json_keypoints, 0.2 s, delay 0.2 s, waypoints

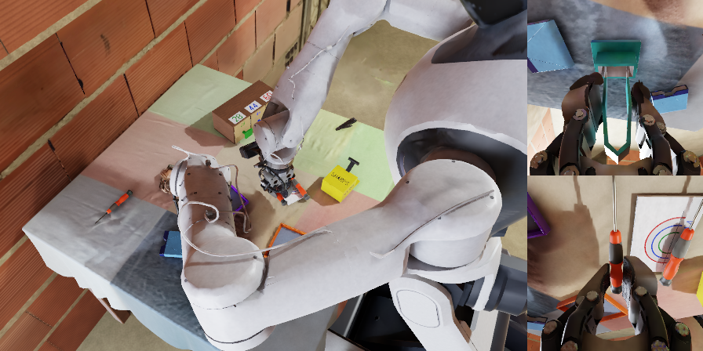R 344 24 35, 0 0 -100, -49 -87 0, 13. L 397 255 86, 0 0 -100, -96 -29 0, 29. Camera 69 600 969, 29 -52 -80, -87 -48 0
{"right": {"points": [343.9, 23.9, 155.4, 352.5, 38.3, 35.4, 336.1, 9.4, 35.3]}, "left": {"points": [396.5, 255.3, 205.5, 373.6, 248.4, 85.4, 420.5, 262.4, 85.6]}}

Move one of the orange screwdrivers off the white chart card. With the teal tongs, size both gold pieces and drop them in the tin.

{"right": {"points": [348.6, 39.9, 146.7, 355.2, 47.9, 26.7, 345.4, 30.5, 26.7]}, "left": {"points": [397.3, 254.2, 205.2, 375.7, 248.4, 85.1, 419.4, 261.3, 85.3]}}
